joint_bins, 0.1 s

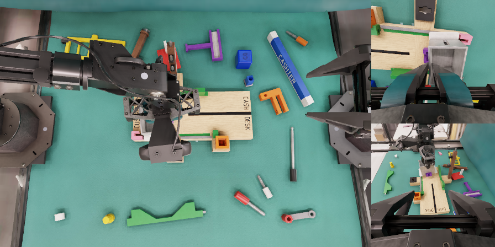R joints -7 -64 65 4 20 -5, 17 -216 247, 8 93 -37, 100 -8 1, 62. L joints 2 14 7 0 70 85, 18 61 104, 0 2 -100, -12 99 2, 4. Camera -130 10 673, 22 0 -98, 0 -100 0

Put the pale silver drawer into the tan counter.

128 128 128 128 128 128 253 129 128 128 128 127 132 0
